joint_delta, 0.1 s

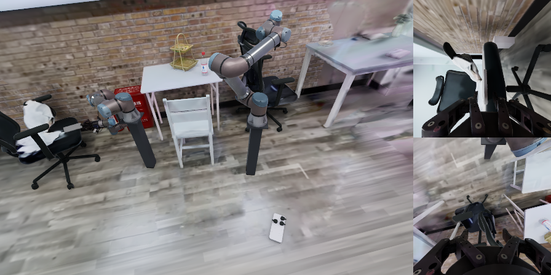R joints 44 -127 110 -95 -70 -41, 377 -601 1092, 50 -1 -87, 0 100 -1, 88. L joints 140 11 78 -269 -33 -89, 92 1202 458, -30 95 0, 0 0 -100, 40. Camera -1279 -377 1671, 72 15 -68, 14 -99 -7

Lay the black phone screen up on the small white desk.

L532503461536468500495
